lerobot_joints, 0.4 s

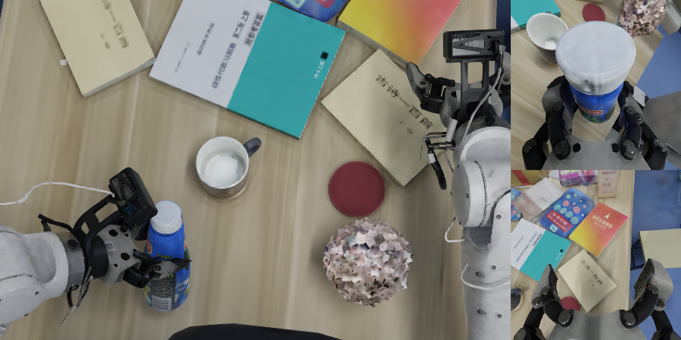R joints -67 -72 84 -105 -71 3 60, 568 -242 236, 83 13 -54, 15 -99 -1, 120. L joints 100 -40 -78 -126 29 -21 -45, 289 124 179, 28 -74 -60, -76 -56 33, 61. Camera 190 -3 1298, 19 2 -98, 9 -100 0
{"right_j1.pos": -67.4, "right_j2.pos": -72.0, "right_j3.pos": 83.9, "right_j4.pos": -105.4, "right_j5.pos": -70.6, "right_j6.pos": 2.9, "right_j7.pos": 59.8, "right_grip.pos": 100, "left_j1.pos": 100.4, "left_j2.pos": -39.8, "left_j3.pos": -78.5, "left_j4.pos": -126.0, "left_j5.pos": 29.1, "left_j6.pos": -21.0, "left_j7.pos": -44.5, "left_grip.pos": 51}

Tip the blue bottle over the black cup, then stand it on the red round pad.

{"right_j1.pos": -67.4, "right_j2.pos": -72.0, "right_j3.pos": 83.9, "right_j4.pos": -105.4, "right_j5.pos": -70.6, "right_j6.pos": 2.9, "right_j7.pos": 59.8, "right_grip.pos": 100, "left_j1.pos": 81.2, "left_j2.pos": -46.5, "left_j3.pos": -68.4, "left_j4.pos": -117.2, "left_j5.pos": 16.8, "left_j6.pos": -9.4, "left_j7.pos": -64.1, "left_grip.pos": 18}
